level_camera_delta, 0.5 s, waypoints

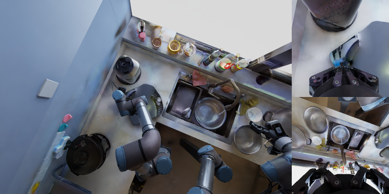R 661 844 -56, 4 88 48, -99 -2 13, 87. L -206 1283 129, 1 100 -1, 98 -1 -21, 0. Camera 1358, -1 99 12, 100 1 0

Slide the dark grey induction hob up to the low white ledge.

R500500500500500500501 L660500480501409501501
